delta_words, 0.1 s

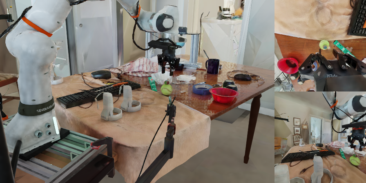R 164 365 1315, -1 100 0, -67 -1 74, 50. Camera 492, 0 34 94, 100 0 0

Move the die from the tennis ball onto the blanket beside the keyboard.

R down 23 away 1 cw 1 close 1
